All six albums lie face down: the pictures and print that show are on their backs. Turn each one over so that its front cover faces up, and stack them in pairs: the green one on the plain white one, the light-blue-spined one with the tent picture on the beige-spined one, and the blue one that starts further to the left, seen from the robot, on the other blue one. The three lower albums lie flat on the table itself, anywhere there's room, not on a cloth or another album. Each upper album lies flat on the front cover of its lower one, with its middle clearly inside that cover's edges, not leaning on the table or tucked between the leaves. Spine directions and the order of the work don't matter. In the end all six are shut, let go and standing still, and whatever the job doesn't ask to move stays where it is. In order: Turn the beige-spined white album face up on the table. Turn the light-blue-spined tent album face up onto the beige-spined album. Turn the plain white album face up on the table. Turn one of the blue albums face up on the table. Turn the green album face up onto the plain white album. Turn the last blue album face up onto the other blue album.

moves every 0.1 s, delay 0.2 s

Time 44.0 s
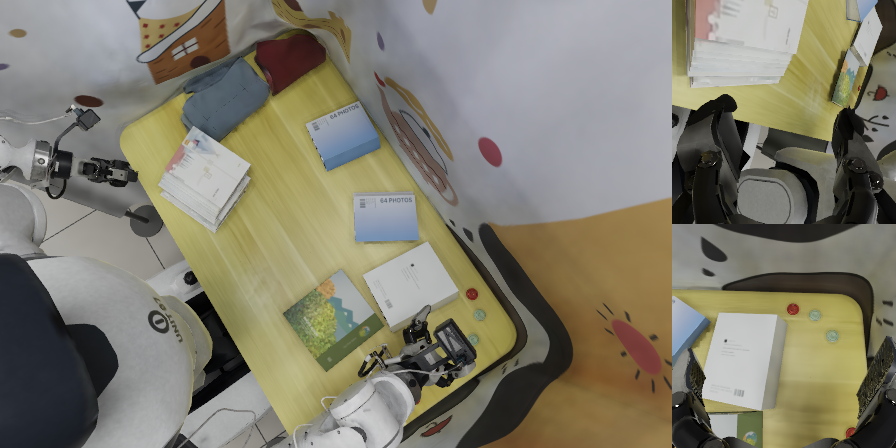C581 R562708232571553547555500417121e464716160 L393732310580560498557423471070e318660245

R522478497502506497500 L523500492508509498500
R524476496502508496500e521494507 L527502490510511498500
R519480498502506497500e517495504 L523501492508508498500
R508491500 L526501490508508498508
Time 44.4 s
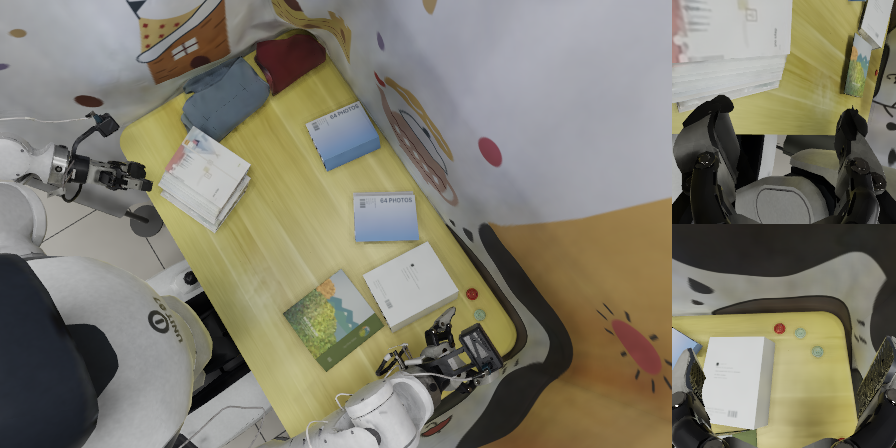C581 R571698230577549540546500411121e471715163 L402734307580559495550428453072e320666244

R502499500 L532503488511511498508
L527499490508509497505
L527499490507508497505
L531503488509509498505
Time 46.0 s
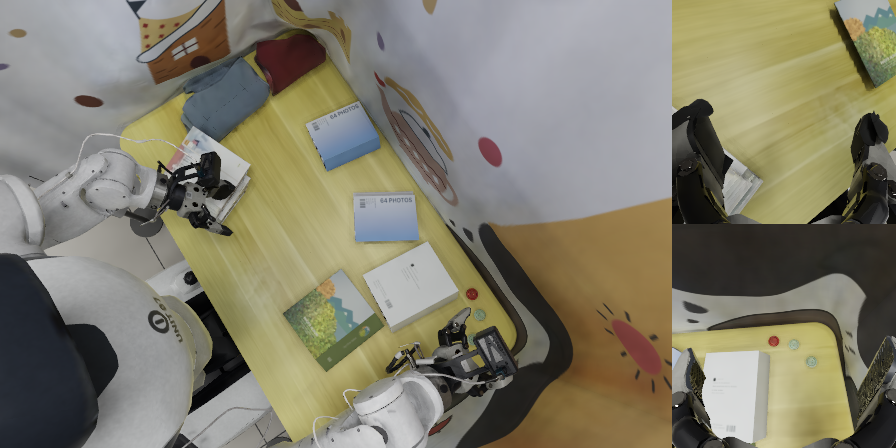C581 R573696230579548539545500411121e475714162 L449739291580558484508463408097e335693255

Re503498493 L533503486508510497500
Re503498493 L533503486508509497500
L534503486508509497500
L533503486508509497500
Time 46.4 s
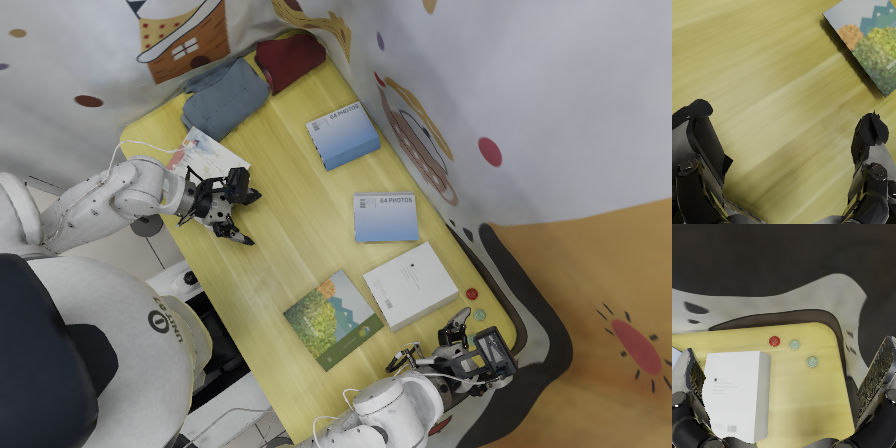C581 R573696230579548539545500411121e476713161 L462741286580558481495475403097e343701260

L533503486508510497500
L534503485508510497500
L532503487508509497500
L532503487508510496500
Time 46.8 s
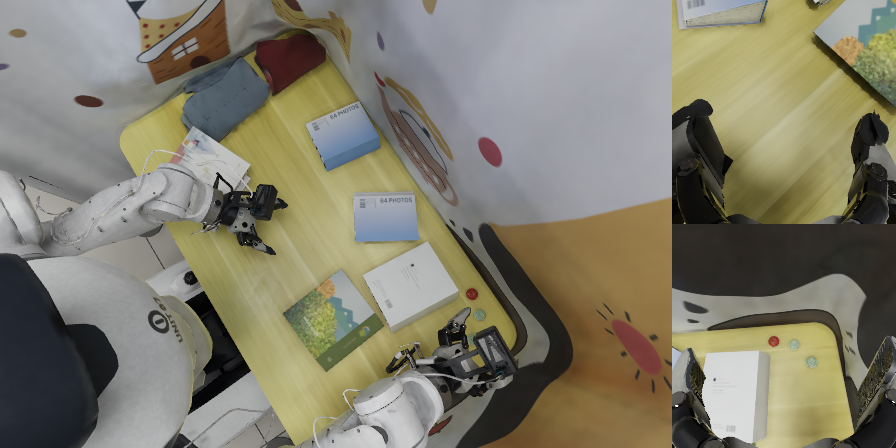C581 R573696230579548539545500411121e476713161 L475743282579557478481488402097e352707266

Re503498493 L533504486509511496500
Re503498493 L529503488508509497500
L530503487508509497500
L533504486509510496500
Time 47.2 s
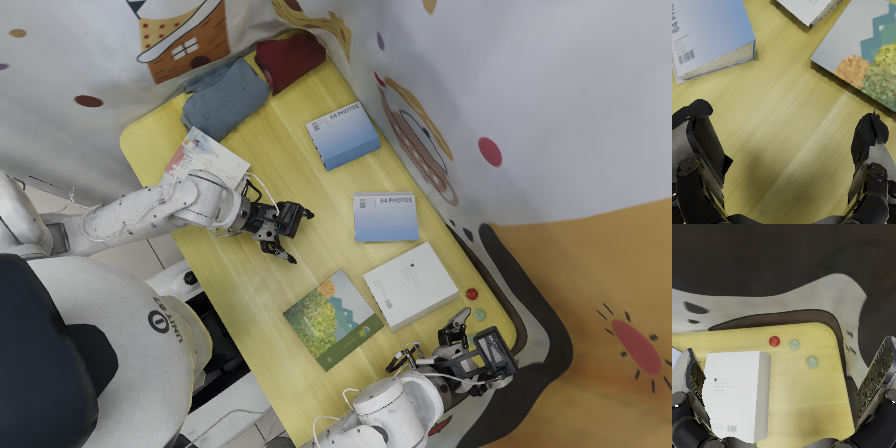C581 R573696230579548539545500411121e477713160 L488744277579556475468502405097e362711272

L527503488507509497500
L526504488508509497500
L531504487510511496500
L524503489507509497500e523500520
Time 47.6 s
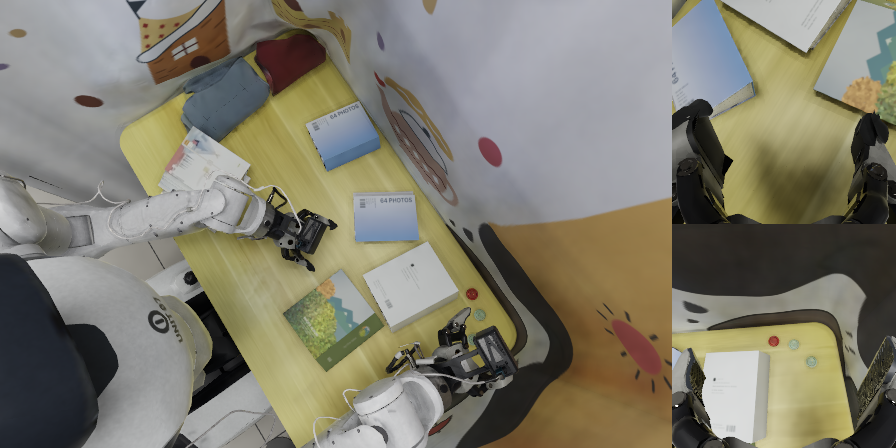C581 R573696230579548539545500411121e477713160 L500746273578556472457516411097e372713278

L510501496521517492500e508494537
Re503497493 L501502499537527486500
Re504497493 L498503498542531484500
L498502498543531484500
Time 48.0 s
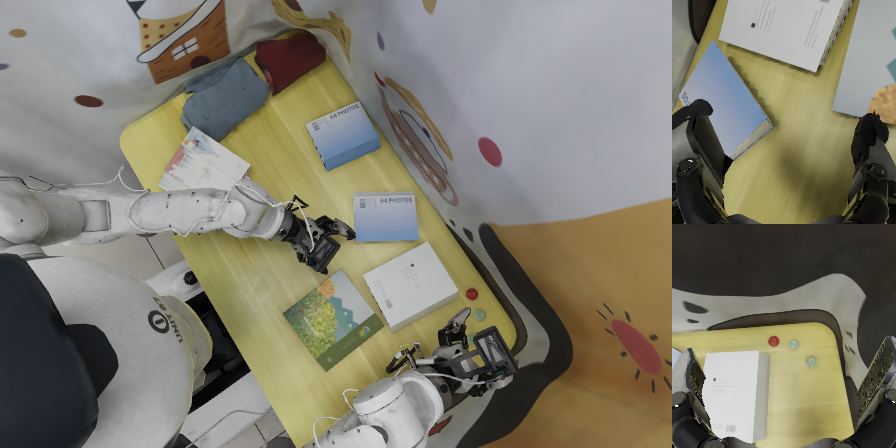C581 R573696230578548539545500411121e477712159 L506746271578555470441548435097e379710290

L511504494530523489500
L525504488516516494500
L530504488512512495500
L526504491510511495500
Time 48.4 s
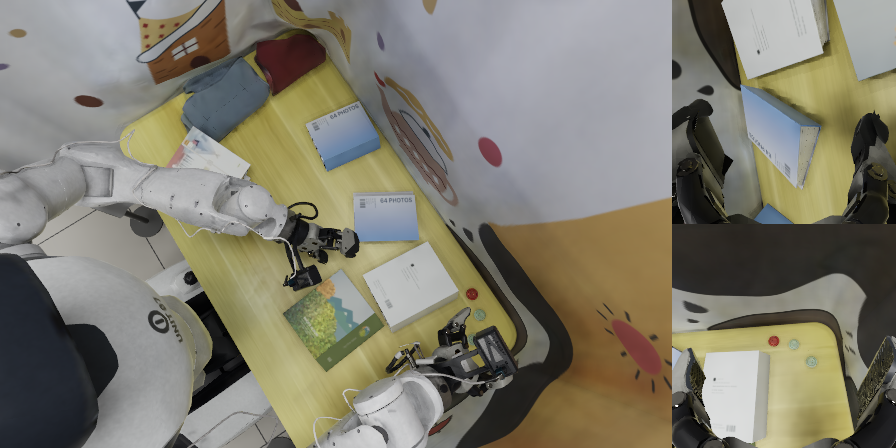C581 R573696230578548539545500411121e478712158 L511747268577555468438577486097e384704306

L517503494507508497500
L514503497507506498500
Re503497494 L513503495507507497500
Re504497493 L512502495506507497500
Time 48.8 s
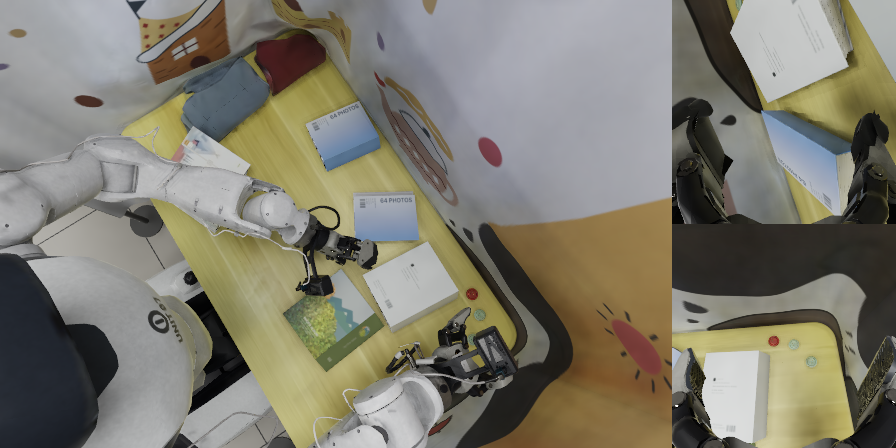C581 R573696230579548539545500411121e478712157 L519748266576555465442581503097e395702308

L509502497505505498500
L507502497505504498500
L506502497504504498500
L505502497504505498500
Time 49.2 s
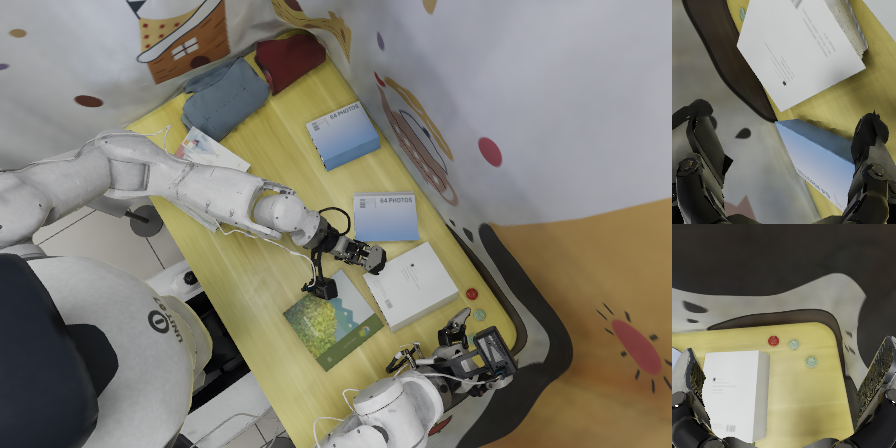C581 R573696230578548539545500411121e479711156 L523748264575555463446583515097e400700309

L505502498504505498500
L505502498504504498500
L505502498504503498500
L503501499
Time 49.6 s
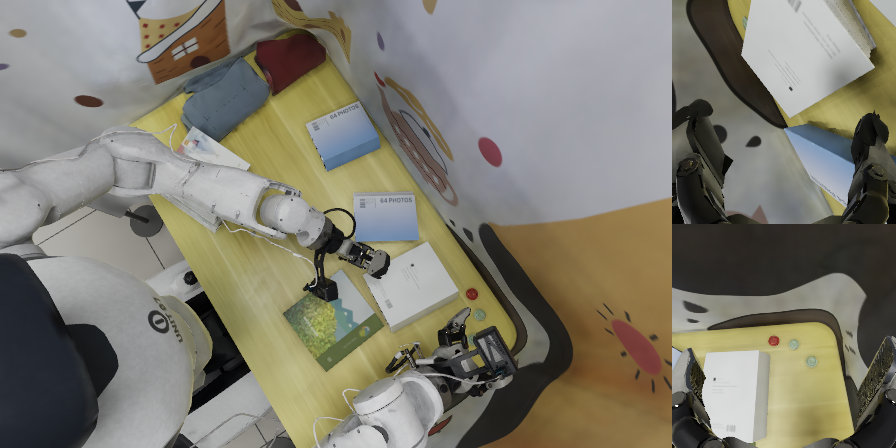C581 R573696230578548539545500411121e479711156 L526748263574555462450584523097e403699310

Re503498495
Re503498495
hold
hold
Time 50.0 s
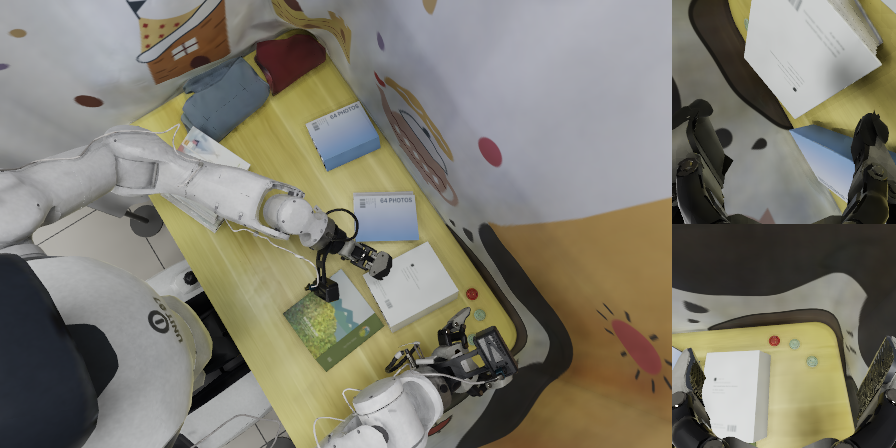C581 R573696230578548539545500411121e479711155 L526748263574555462452584525097e404698309

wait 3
L504514496
L508527492500501500500
L507528493
L507522497
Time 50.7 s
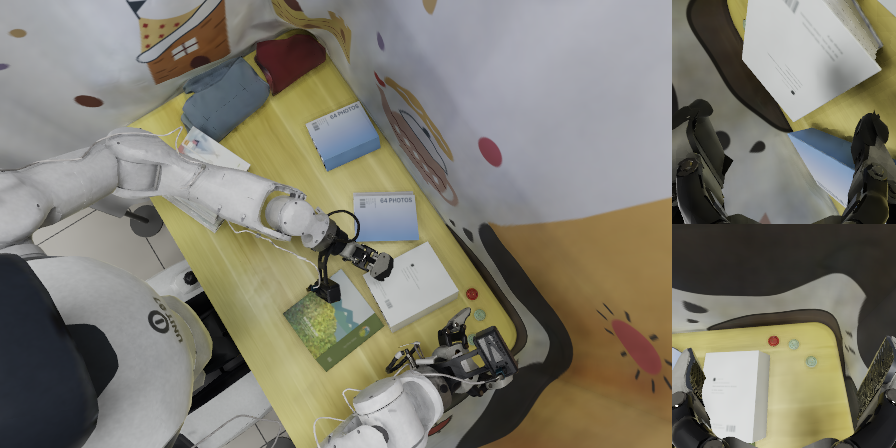C581 R573696230578548539545500411121e480711155 L528753261574554461452584525097e406699307

L508512497
L507507496
L509502495
L510501495
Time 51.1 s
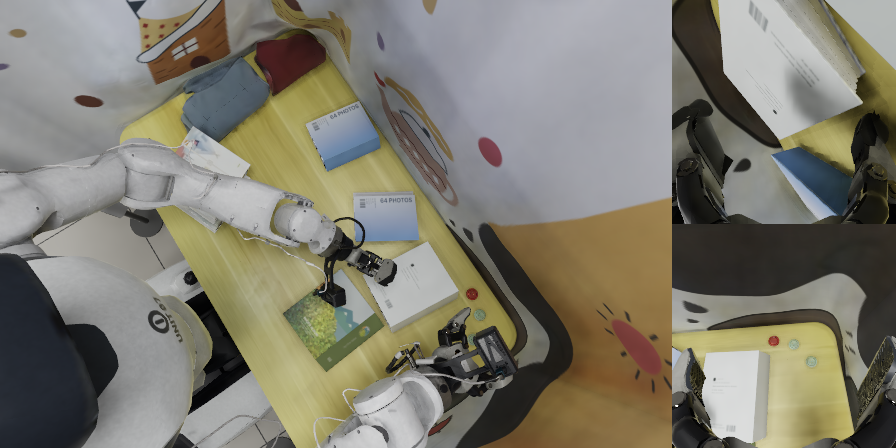C581 R573696230578548539545500411121e480711155 L531759259574555461452584525097e411700303

L512499494
L513500493
L507495495498500498493
L500491499497500495493
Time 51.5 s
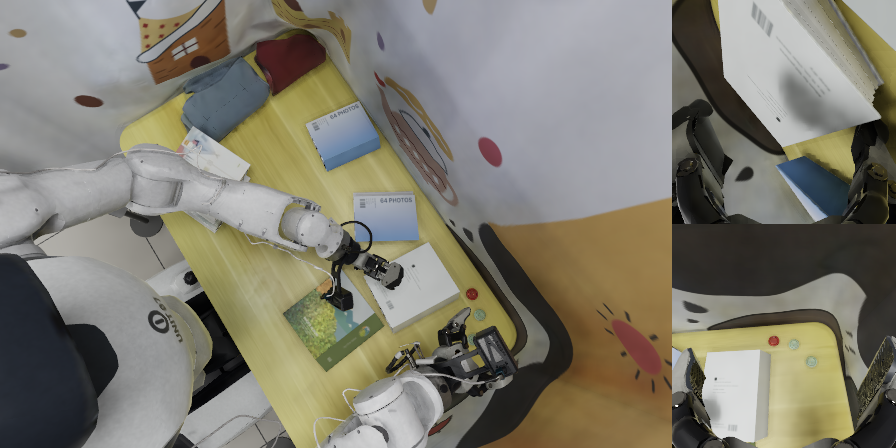C581 R573696230578548539545500411121e480711155 L536760257574555461451584526097e414699301

L497481498499501493485
L497472494502503493489
L499470489505504496474
L500474487509505499479e502496505
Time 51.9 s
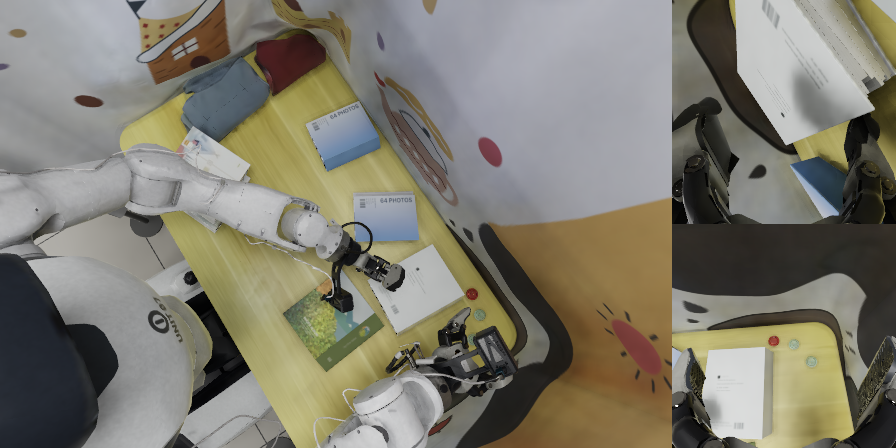C581 R573696230578548539545500411121e480711155 L535753256577548459459587526082e414699302

L506475482510505501487
L512475479509505502500
L512487482508505500485
L510502489507505499486
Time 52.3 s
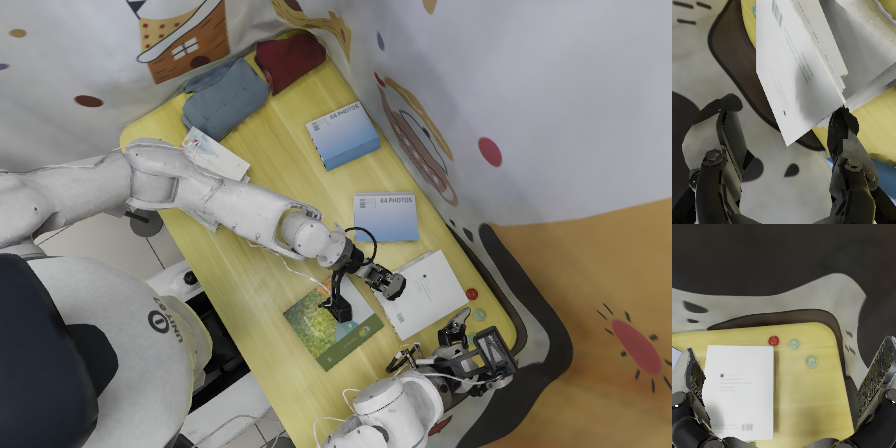C581 R573696230578548539545500411121e480711155 L537744250573556461459582540060e416697303

L506516498504503498469
L505517501500501496475
L500517504497499496463
L496515505497499495475e495502503
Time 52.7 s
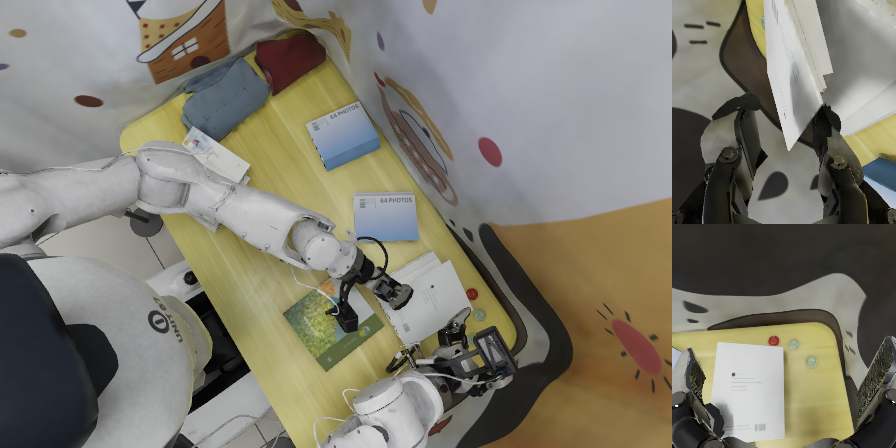C581 R573696230578548539545500411121e480711155 L541747247574554460465581547025e421695301

L497510505495498495489e495501504
L498508505495498497494
L493497507490496498495
L487487510484494498495
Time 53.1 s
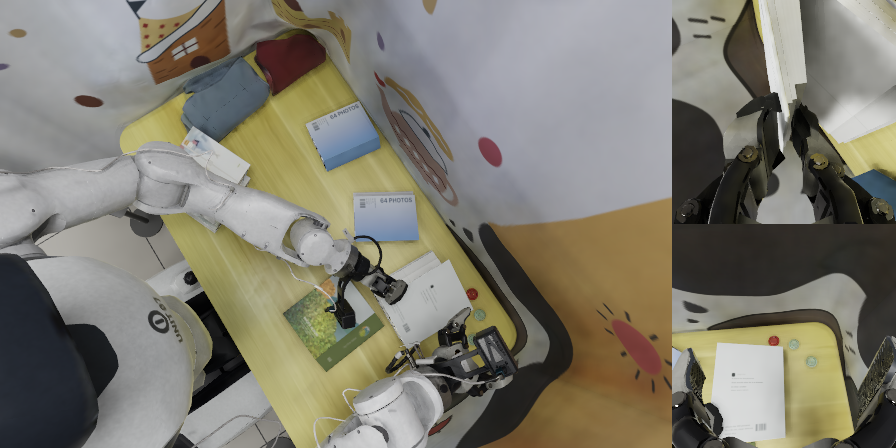C581 R573696230578548539545500411121e480711155 L540750248578546458471587540006e418697301

L485483511482493498495
L485483510482493499495
L491479508483493502495
L497476507483492505495
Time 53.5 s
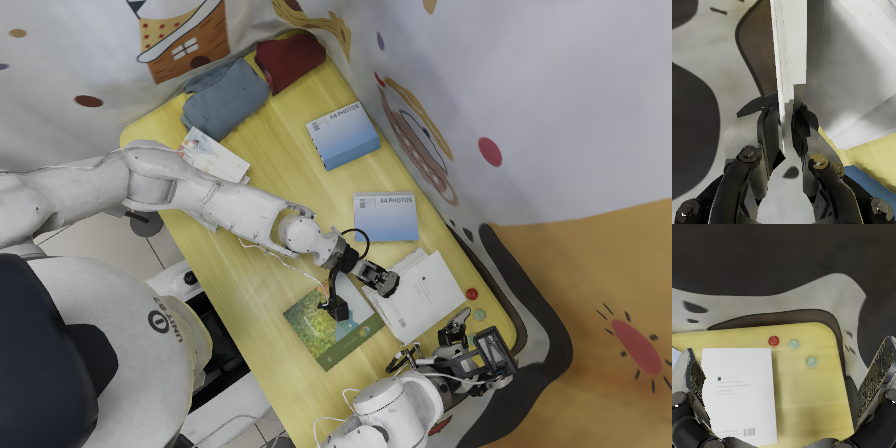C581 R573696230578548539545500411121e480711155 L534745252583534455469594515006e410700303

L501465510483491505495
L500457514484491505495
L502464518484491505495
L503474519484492505495
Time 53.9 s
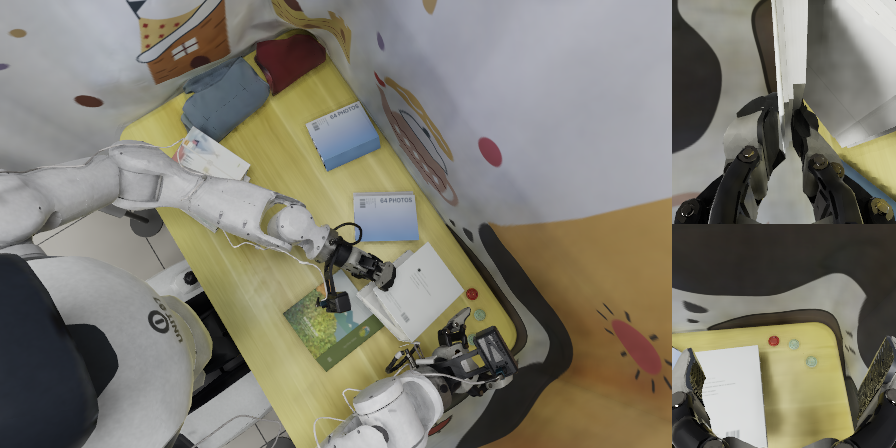C581 R573696230578548539545500411121e480711155 L533733256585532458460591488006e404702304

L503484522484491505495e491508491
L503486524484491505495e492508489
L502491514490494503495
L502492513492495502495
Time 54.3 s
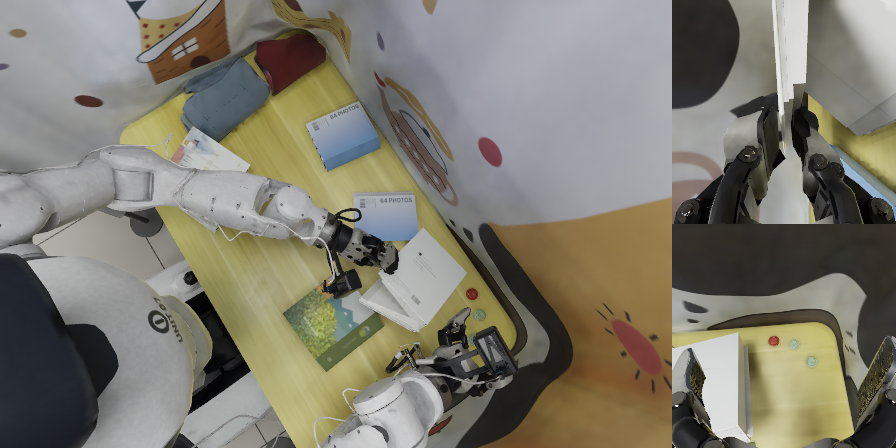C581 R573696230578548539545500411121e480711155 L534726264587530461456581463006e401704302

L502492513490495503495
L502492516490494502495
L501494510494496501495
L500495507495497501495
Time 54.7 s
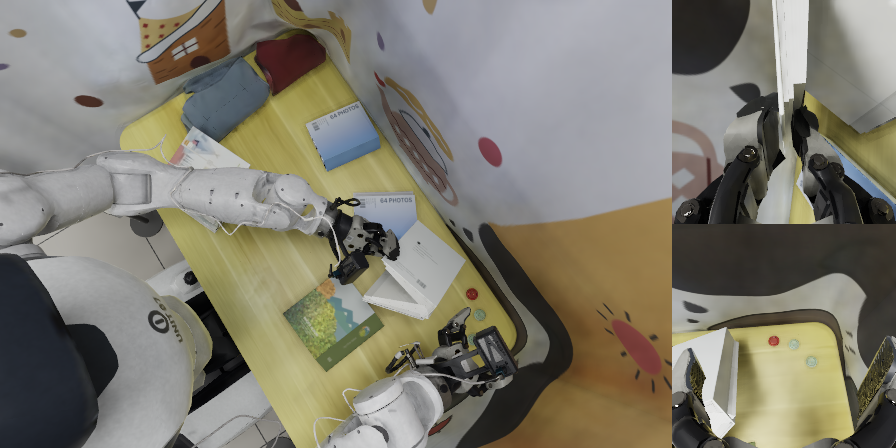C581 R573696230578548539545500411121e480711155 L535724270589529464456574450006e399705300

L500495506494497501495
L500495506494497501495
L499495505495498501495
L499495506496498500495
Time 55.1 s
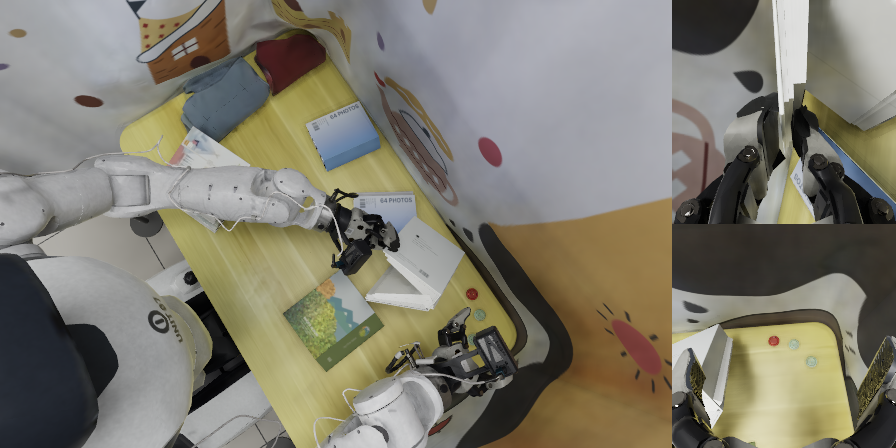C581 R573696230578548539545500411121e480711155 L535724273590528466456569442006e398706299

L500495506496497500495
L500495506496497501495
L500495503497499500495
L500495501
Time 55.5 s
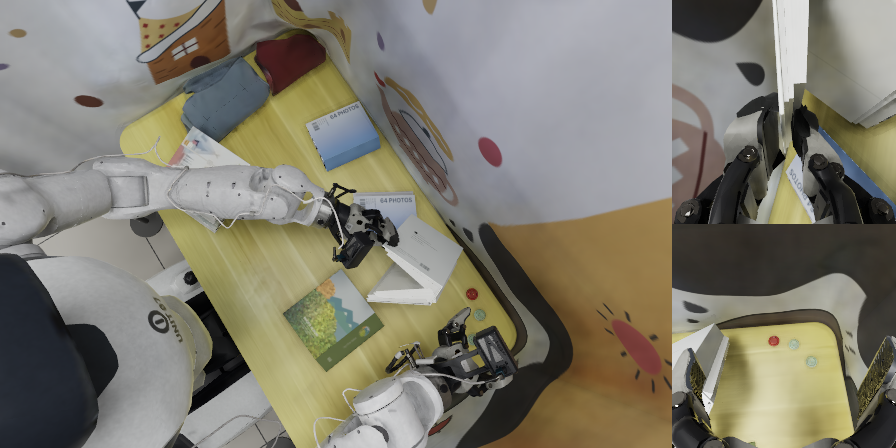C581 R573696230578548539545500411121e480711155 L534724275590528467457565437006e398707299

L500496500
L500497501
L500497500
L500497500
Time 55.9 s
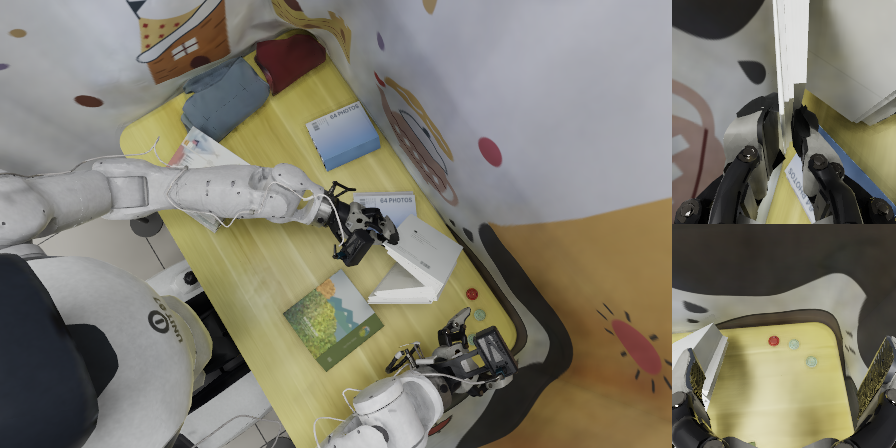C581 R573696230578548539545500411121e480711155 L534723276590528467457564437006e397707298

L500498500
hold
hold
hold
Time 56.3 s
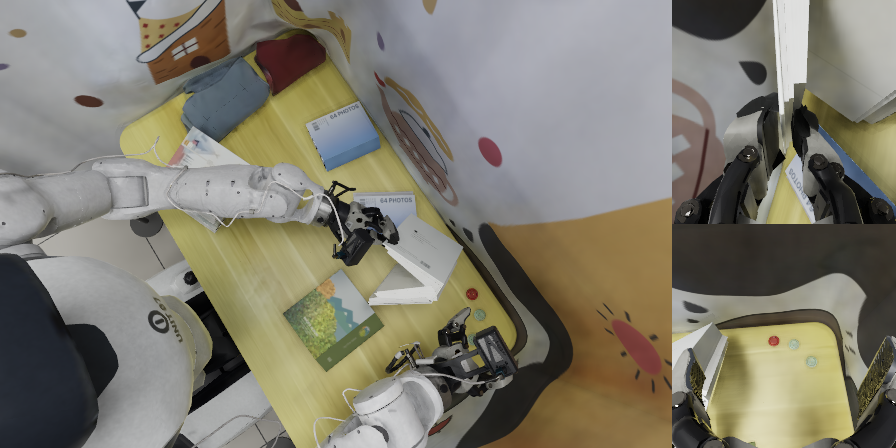C581 R573696230578548539545500411121e480711155 L534723276590527467457564437006e397707298

hold
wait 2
L497504503495498498495
L494507505490496496495
L491514507489496496495
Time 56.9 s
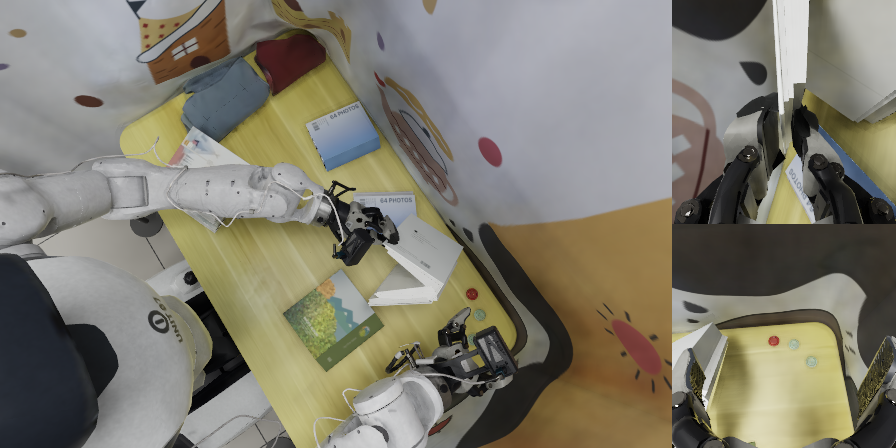C581 R573696230578548539545500411121e480711155 L534722276591524467459564434006e396707298

L491515507489496496495
L485511509486495500495
L479506510483494504495
L472502507483493504495
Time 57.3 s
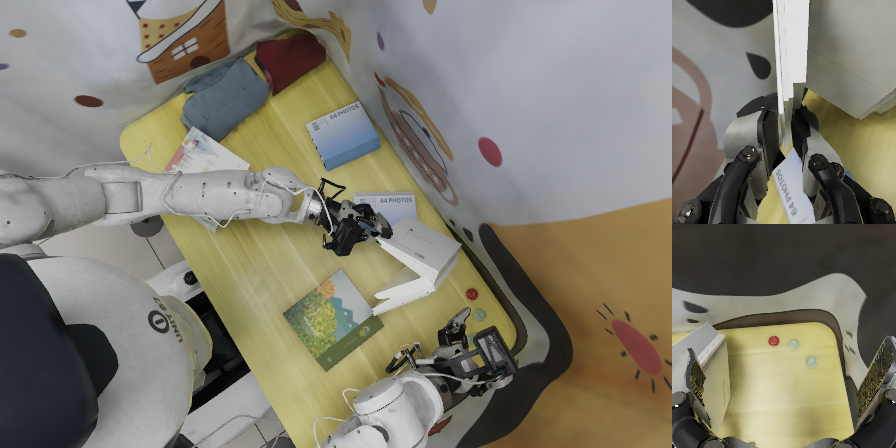C581 R573696230578548539545500411121e480711155 L530726279594514469467552421006e390709294

L467501504483493504495
L464503499484494505495
L463503496486495504495
L471503495489497503495
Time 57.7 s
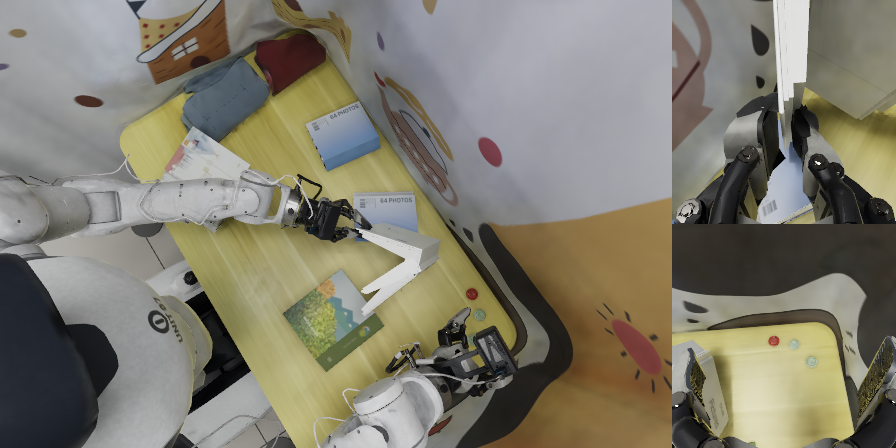C581 R573696230578548539545500411121e480711155 L517726281596512476473528408006e378711288

L471505494490497503495
L467504493489496503495e468497478
L464506491488496503495e466494476
L465507490488497503495
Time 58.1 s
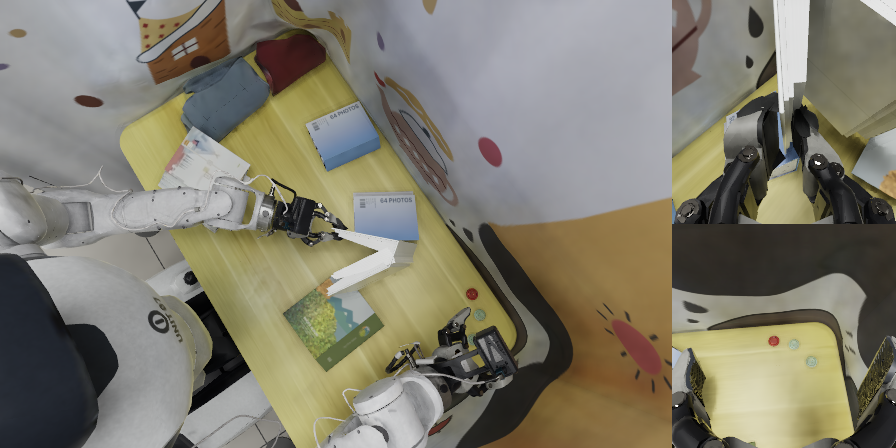C581 R573696230578548539545500411121e480711155 L505727279597512479478512403006e365711282

L465509490488497503495
L465510490489497503495
L478507493493498502495
L479510493493498501495
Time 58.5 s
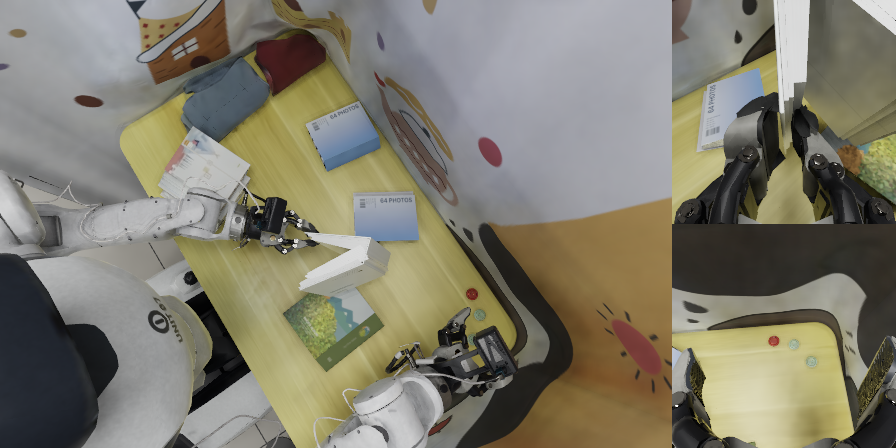C581 R573696230578548539545500411121e480711155 L491730275598512482483494402006e353707274

L474512492491497501495
L467519489490497503495
L479512492494499502495
L479509492492499502495
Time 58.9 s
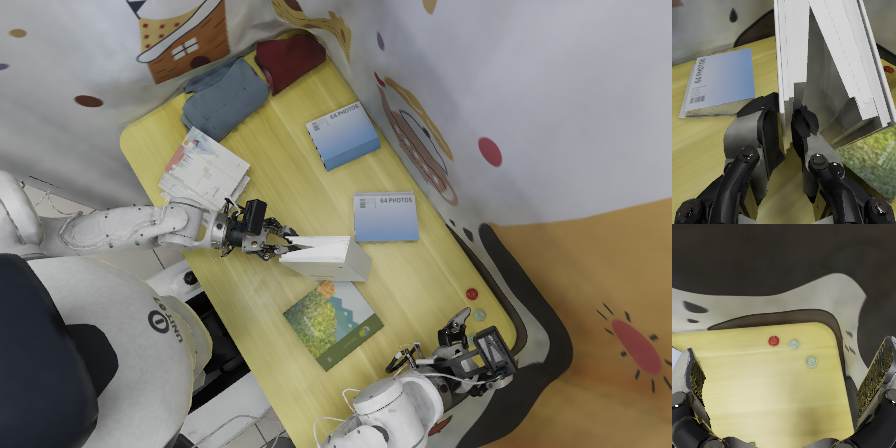C581 R573696230578548539545500411121e480711155 L481734273598512485487483402006e344703270

L472507490489497502495
L466511487488497503495
L465508487487497503495
L464505488486497503495
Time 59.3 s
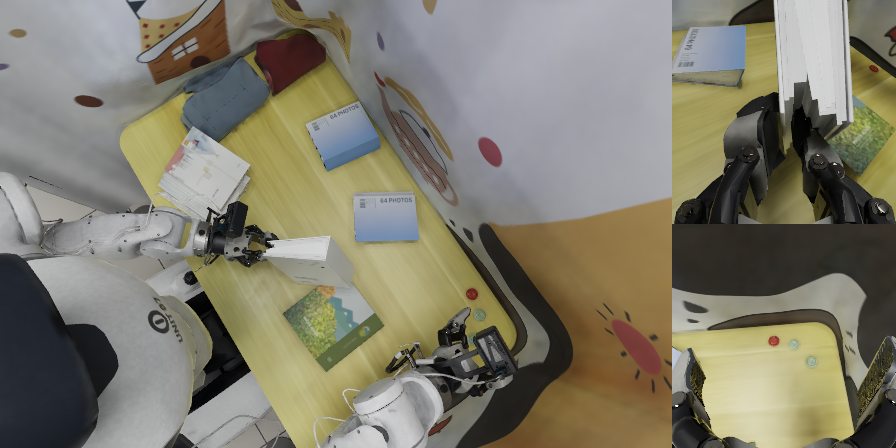C581 R573696230578548539545500411121e480711155 L469738269598512488493467406006e335696265

L470503489488498502495
L470504489487497503495e484479486
L467505489484496504495e483476485
L477504491489498503495
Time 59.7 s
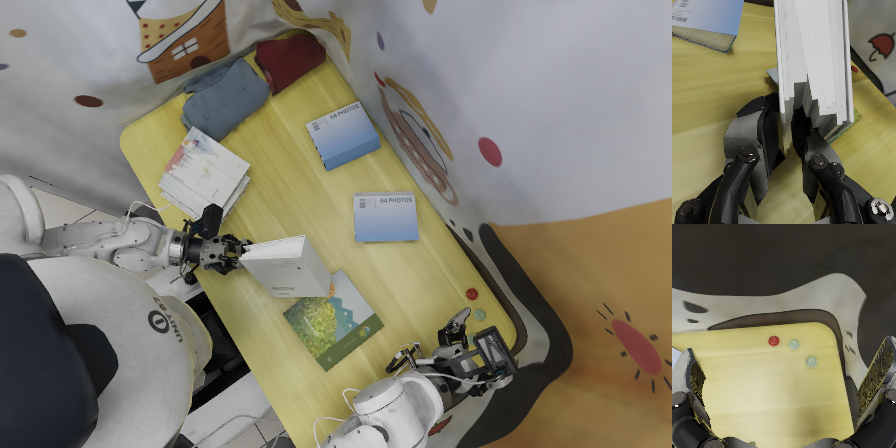C581 R573696230578548539545500411121e480711155 L458739266599513490498451413006e329689261

L480505492489498504495
L476505492484496505495
L473510490482496506495
L475511491483496506495
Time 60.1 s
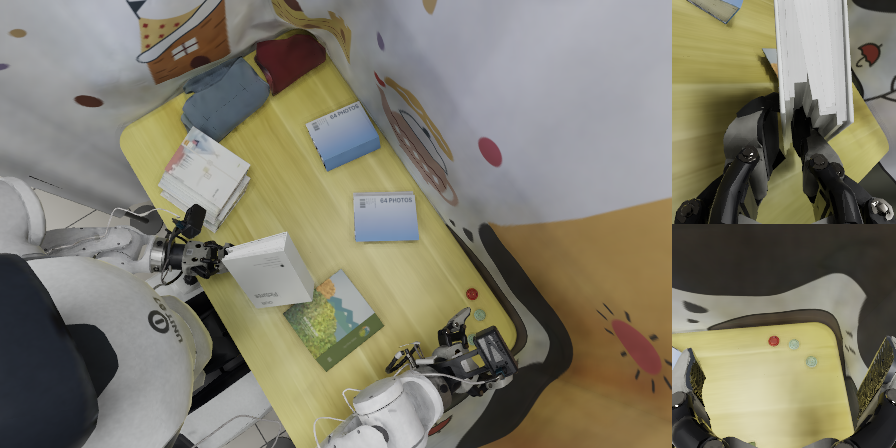C581 R573696230578548539545500411121e480711155 L448741264598517494507435425006e324681258

L479512493483496507495
L481513493482496507495
L485511494483495506495
L487510494483495506495
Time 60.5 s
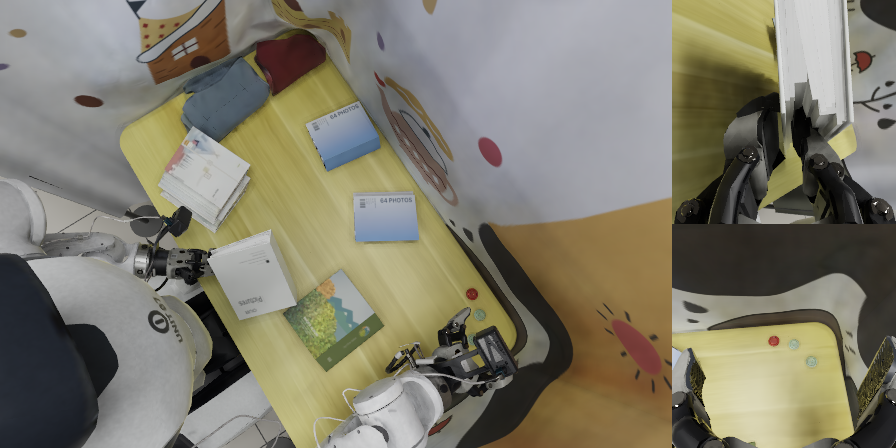C581 R573696230578548539545500411121e480711155 L439746262597526496520417448006e320675256

L489507495483495506495
L492504496483495505495
L495501496483495504495
L496501496483495504495
